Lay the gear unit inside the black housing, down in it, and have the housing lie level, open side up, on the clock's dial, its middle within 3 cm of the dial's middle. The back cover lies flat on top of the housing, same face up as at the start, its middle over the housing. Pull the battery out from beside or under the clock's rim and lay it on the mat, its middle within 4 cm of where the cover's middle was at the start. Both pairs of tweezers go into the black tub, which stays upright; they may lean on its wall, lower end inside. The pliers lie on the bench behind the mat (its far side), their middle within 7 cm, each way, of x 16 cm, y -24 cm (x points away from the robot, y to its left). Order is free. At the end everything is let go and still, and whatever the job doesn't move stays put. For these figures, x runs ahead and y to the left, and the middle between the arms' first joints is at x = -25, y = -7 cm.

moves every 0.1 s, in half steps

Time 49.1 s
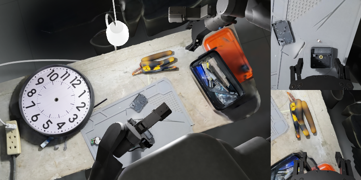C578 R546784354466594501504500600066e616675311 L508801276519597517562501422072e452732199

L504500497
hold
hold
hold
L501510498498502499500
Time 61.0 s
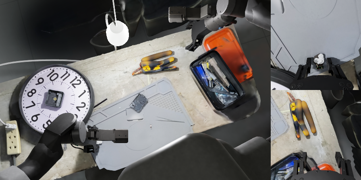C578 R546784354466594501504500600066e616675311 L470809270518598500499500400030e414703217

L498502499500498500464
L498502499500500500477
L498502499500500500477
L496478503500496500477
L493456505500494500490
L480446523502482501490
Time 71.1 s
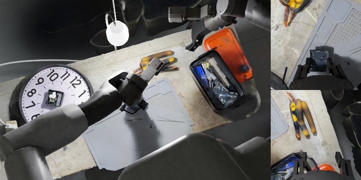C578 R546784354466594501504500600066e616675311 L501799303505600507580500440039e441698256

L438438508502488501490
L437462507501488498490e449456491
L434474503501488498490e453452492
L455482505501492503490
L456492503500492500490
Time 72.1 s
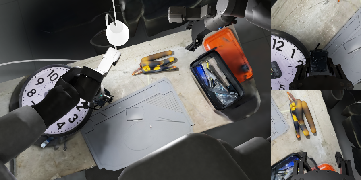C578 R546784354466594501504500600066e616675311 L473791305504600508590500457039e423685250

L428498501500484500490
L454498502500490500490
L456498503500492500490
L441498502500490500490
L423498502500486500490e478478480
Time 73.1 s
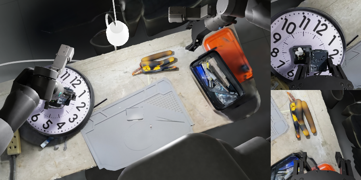C578 R546784354466594501504500600066e616675311 L444791306502600509597500475039e414679241

L466500501500496500490
L463500502500496500490
L463500502
L470500501500496500490
L478500500
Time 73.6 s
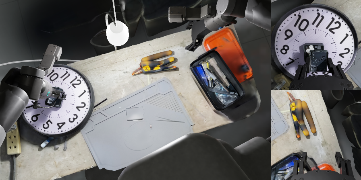C578 R546784354466594501504500600066e616675311 L436791306502600509597500478039e413678240

L487500500
L490500502
L488500501e502488505
L486500502e502488505
L486500502
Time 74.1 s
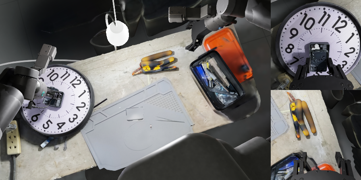C578 R546784354466594501504500600066e616675311 L432791306502600509598500478039e412676240

L487500503
L493500501
hold
hold
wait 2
L500512500501498498490
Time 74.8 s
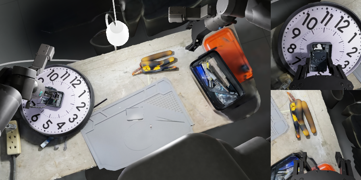C578 R546784354466594501504500600066e616675311 L431791306502600509598500478039e413676240

L502522501
L502526496
L505522498
L504520497
L504518497
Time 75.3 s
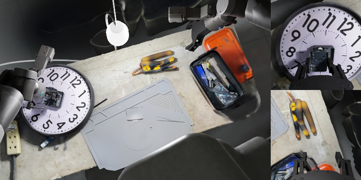C578 R546784354466594501504500600066e616675311 L430796307502600509598500479039e414679241

L504518497
L504518497
L504514497
L504508497
L504504497
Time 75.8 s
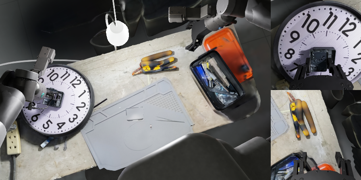C578 R546784354466594501504500600066e616675311 L430799307502600509598500479039e415680242

L504504497
L504504497
hold
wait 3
L500498500499498502515
L500496500499498502515
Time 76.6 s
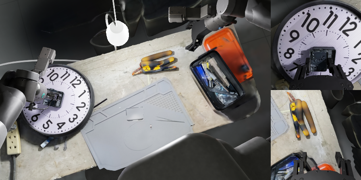C578 R546784354466594501504500600066e616675311 L430799306501600509598500479045e414680241

L499486484501506498512
L495476469503514499500
L485478448504520500500
L487486436505524498500
L488492443504518497500
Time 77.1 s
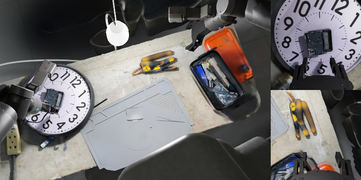C578 R546784354466594501504500600066e616675311 L429796295504599512593500464052e408675232

L489494446504518497500
L486494437505522498500
L485498439503518499500e478492440
L487498440504520497500e482496438
L492500438504522495500
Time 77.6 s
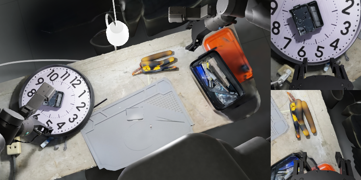C578 R546784354466594501504500600066e616675311 L426795281509599514584500445052e403672219

L490502439502518496500
L491502455504514497500
L491504464503512499500e493508454
L493504470501510498500e496512458
L498504477502506496500
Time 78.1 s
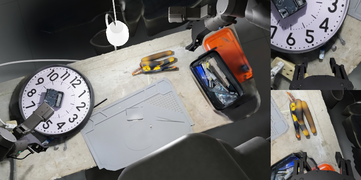C578 R546784354466594501504500600066e616675311 L423796270513598514576500435052e401671209

L499502484
L498506486500502500500
L498510490500504500500
L498510490501504498500e501514485
L496510489e501514480
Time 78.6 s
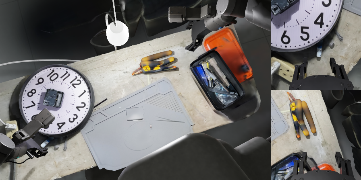C578 R546784354466594501504500600066e616675311 L423798267515598515573499431052e401672206

L497510492503500499500
L497504496
hold
hold
hold
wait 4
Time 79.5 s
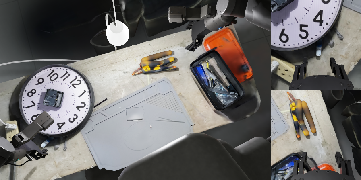C578 R546784354466594501504500600066e616675311 L423799266515598516573500431052e401673204

L501506503500502500476
L503512504500504500476
L502512501499504502484
L501514498
L501516498498504499500
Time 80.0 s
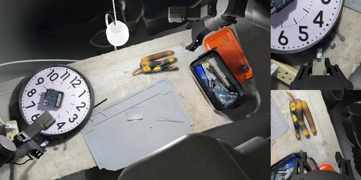C578 R546784354466594501504500600066e616675311 L423802267515598515571500430029e401674206

L503514499
L501514498500504500500
L503516499
L501514498499504502500
L503514499
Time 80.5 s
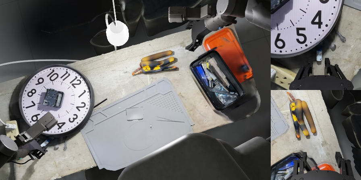C578 R546784354466594501504500600066e616675311 L423804267515598515569500428028e402676208

L502514501e504516502
L503514499e503514499
L504512500
L502514501
L503512504
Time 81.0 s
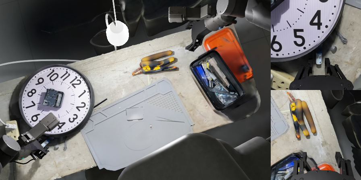C578 R546784354466594501504500600066e616675311 L424808267515598514569500427028e402679209

L501510503
L503510504
L501506503
hold
hold
hold
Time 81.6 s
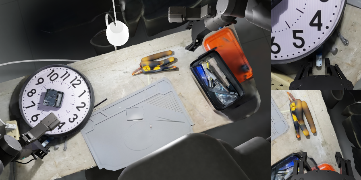C578 R546784354466594501504500600066e616675311 L424809267515598514569500427028e403680210

L501500503500500500472
L502500501500500500472
L500500500500500500484
L501500498500500500488
L484498483500500500488
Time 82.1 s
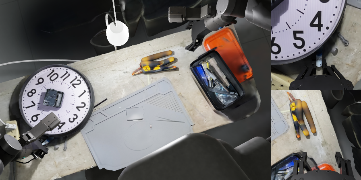C578 R546784354466594501504500600066e616675311 L424809267515598515568500427013e403680211

L468496469500500500488
L464462464
L469426472
L510436503
L548462524
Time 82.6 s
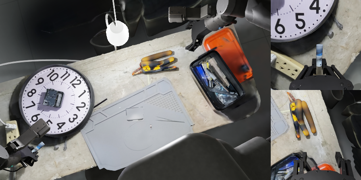C578 R546784354466594501504500600066e616675311 L421799261514598514569500428013e401673201

L564476529
L562486533501500498490e502516514
L566494534e505524522
L572500531
L570502530
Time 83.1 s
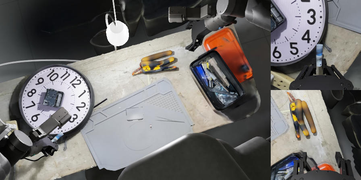C578 R546784354466594501504500600066e616675311 L435797269515598514570500428013e402676206

L569502532501500498490
L569502532
L568502529
L570502530500500500490
L567502531
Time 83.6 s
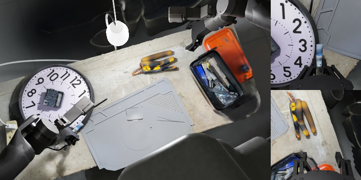C578 R546784354466594501504500600066e616675311 L453798278515598515570500429013e405684217

L569502532e523542531
L567502531500498500490e525544530
L567504531
L567504531
L566502533
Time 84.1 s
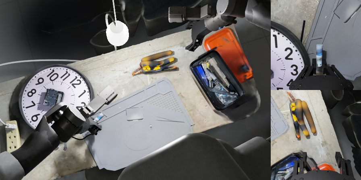C578 R546784354466594501504500600066e616675311 L470798285514598515571500430013e412693226

L567502531
L565502532
L566504530501498498490
L565504532
L566508530
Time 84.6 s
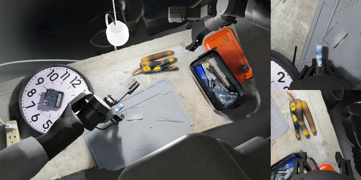C578 R546784354466594501504500600066e616675311 L486799294515598515572500430013e421701236

L565510532
L558510526500498500490e545512544
L537506516e528498534
L522510515
L521516517
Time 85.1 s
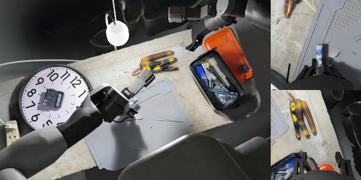C578 R546784354466594501504500600066e616675311 L498802299515598515573500431013e430704244

L525516512
L521516508
L516512508e518492522
L509506504e510486521
L499506506
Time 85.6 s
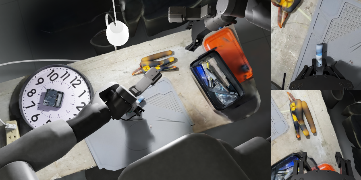C578 R546784354466594501504500600066e616675311 L502804300515598515573499431013e435704248

L498512504
L501514503
L504516500
L504514500
L503508499
